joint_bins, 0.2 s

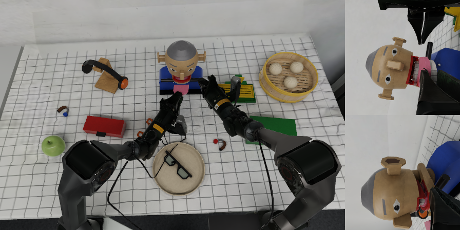R joints 24 106 -53 1 -34 89, 472 -100 163, 89 38 -26, -24 -10 -96, 0. L joints -39 118 -50 -6 -66 82, 417 -14 152, 84 -55 3, -8 -18 -98, 16. Camera 4 3 857, 44 1 -90, -3 -100 -3

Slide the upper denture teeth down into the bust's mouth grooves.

128 128 128 128 128 128 0 134 126 128 139 134 147 3
